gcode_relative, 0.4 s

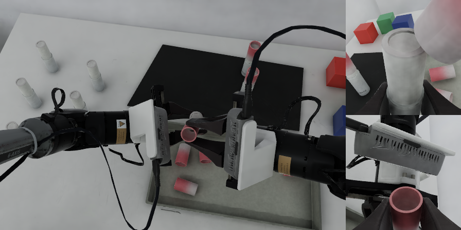R 319 -10 203, 23 91 -34, 68 10 72, 24. L 374 -7 124, 33 -91 -26, -93 -26 -26, 23. Camera 91 -12 681, 47 8 -88, 17 -99 0

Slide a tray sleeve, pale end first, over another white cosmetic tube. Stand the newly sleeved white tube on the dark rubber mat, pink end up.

T1 G91 G1 X6.9 Y-1.0 Z-6.2 A1.0 B-0.4 C0.5 S12.8
T2 G91 G1 X0.7 Y0.6 Z1.6 A0.0 B0.0 C0.2 S10.9
